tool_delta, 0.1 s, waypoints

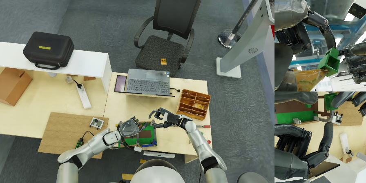R 95 999 327, -88 25 -40, -46 -21 86, 32, tips 26 108 127, 18 146 136, 2 107 74, -19 110 78, -39 109 74. L 52 1019 313, 65 40 65, -48 87 -6, 32, tips 55 -113 114, 60 -153 130, 28 -105 68, 7 -114 72, -12 -119 68. Camera 1320, 1 89 46, 100 -1 0

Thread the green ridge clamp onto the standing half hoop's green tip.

R499500501500500500504t500501499i500499500r500500500 L501499500500500500468t500501501i500501500r500500500
